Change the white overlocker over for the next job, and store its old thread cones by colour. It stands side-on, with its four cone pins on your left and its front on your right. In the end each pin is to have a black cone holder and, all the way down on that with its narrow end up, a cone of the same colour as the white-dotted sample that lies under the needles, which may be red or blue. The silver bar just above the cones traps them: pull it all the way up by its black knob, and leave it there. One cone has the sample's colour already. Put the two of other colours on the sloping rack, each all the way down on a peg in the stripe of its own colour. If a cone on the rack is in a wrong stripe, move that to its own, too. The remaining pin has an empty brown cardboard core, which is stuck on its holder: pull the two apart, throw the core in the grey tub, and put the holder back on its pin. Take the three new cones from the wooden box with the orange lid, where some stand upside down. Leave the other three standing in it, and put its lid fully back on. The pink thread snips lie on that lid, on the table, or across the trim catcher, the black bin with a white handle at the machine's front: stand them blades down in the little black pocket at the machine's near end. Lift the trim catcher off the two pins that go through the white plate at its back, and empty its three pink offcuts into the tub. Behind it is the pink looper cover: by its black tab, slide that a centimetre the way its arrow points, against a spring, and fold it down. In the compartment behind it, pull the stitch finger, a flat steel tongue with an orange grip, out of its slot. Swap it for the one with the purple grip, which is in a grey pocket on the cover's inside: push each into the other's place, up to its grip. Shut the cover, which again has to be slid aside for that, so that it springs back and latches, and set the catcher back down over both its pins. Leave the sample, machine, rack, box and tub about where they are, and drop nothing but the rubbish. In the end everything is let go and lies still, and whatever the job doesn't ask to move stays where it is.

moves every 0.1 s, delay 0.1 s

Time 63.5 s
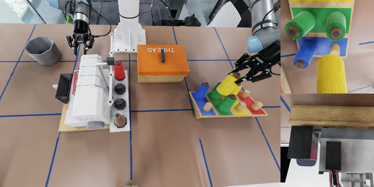C566 R427624361506525404600504508045 L615611321450583475503473404049

L608504500494500499490
L600512497494500500490
L592520494495500500490
L567534489496500500490
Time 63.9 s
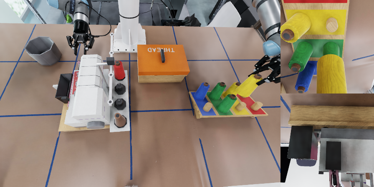C566 R427624361506525404600504508045 L640612320451582471503469405049

L543545484
L523548483
L511548482
L504536487
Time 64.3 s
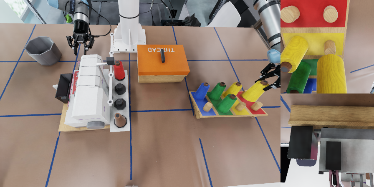C566 R427624361506525404600504508045 L653622317451582469503466406049

L501524491
L500513495
L499507497
L499503499
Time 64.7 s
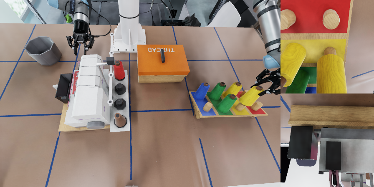C566 R427624361506525404600504508045 L654629315451581469503466406049

hold
L500498500
L500497501
L500497501
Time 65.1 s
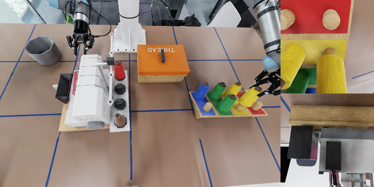C566 R427624361506525404600504508045 L654630314451581469503466406049

L500497501
L501498501
L502499501
hold
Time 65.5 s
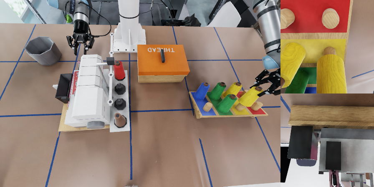C566 R427624361506525404600504508045 L654629314451581469503466406049

hold
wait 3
L499505499
L499509498
L497512497
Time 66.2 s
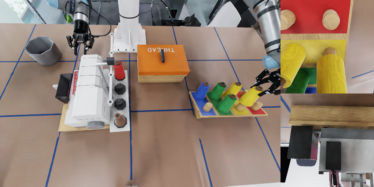C566 R427624361506525404600504508045 L654629315451581469503466406049

L495513495
L494512495
L494512494
L495515493
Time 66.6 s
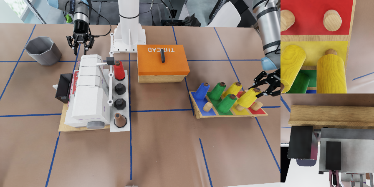C566 R427624361506525404600504508045 L654632314451581469503466406049

L497519492
L499524490
L500528489
L500526490
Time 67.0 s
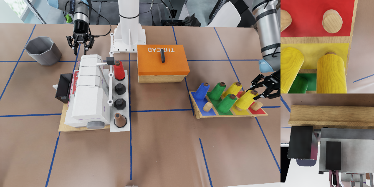C566 R427624361506525404600504508045 L653636312451581469503466406049

L500523491
L499516494
L499510496
L498505497
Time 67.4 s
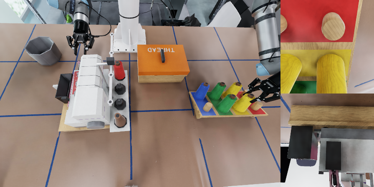C566 R427624361506525404600504508045 L654642310451581469503466406049

L498503498
L498502499
L498502499
L499502499
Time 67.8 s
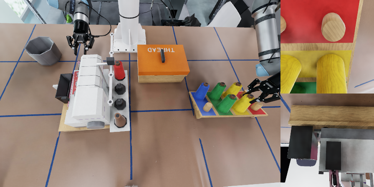C566 R427624361506525404600504508045 L654642310451581468503465406049

L499502499
L499502499
L499502499
L499502500
L499502500
L498502500
L498502500
L499502500500499500521
L499502500500499500521
L499502500500499500521
L499502500501500500521
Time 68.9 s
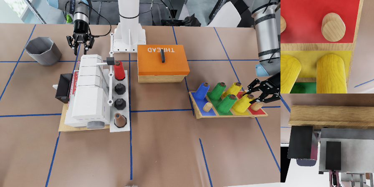C566 R427624361506525404600504508045 L654643310451581468503465406050

L507487506501500500519
L515472511
L497461509502500500500
L475456506503500500500
